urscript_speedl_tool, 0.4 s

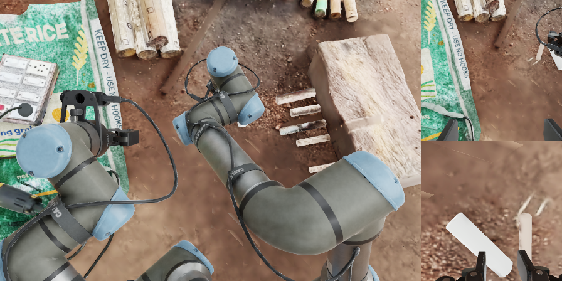R 33 1115 550, 6 99 12, -87 -1 49, 36. L -239 788 315, 6 88 46, 100 -3 -6, 87. Camera 1212, -2 94 35, 100 2 0

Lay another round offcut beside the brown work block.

speedl(in_tool([-0.013, 0.070, 0.000, 0.00, -0.02, -0.12]), a=5) # right
rq_move(148) # right
speedl(in_tool([0.000, 0.000, 0.000, 0.00, 0.00, 0.00]), a=5) # left
rq_move(1) # left
